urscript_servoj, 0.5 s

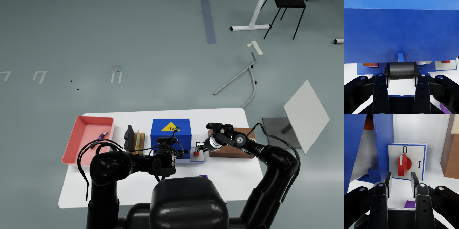R joints 94 -37 -20 83 -12 38 -32, 380 -160 127, 7 31 -95, -3 -95 -31, 33. L joints -135 0 37 -103 -21 6 32, 353 8 197, 45 -11 -89, -7 -99 9, 37. Camera 32 2 1157, 49 -1 -87, -3 -100 -1
servoj([1.6410, -0.6403, -0.3411, 1.4467, -0.2126, 0.6646, -0.5648]) # right
rq_move(158) # right
servoj([-2.3496, -0.0036, 0.6397, -1.7937, -0.3637, 0.1124, 0.5558]) # left
rq_move(147) # left

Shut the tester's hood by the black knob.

rq_move(161) # right
servoj([-2.1448, -0.0948, 0.6836, -1.7264, -0.3531, 0.0899, 0.4850]) # left
rq_move(159) # left
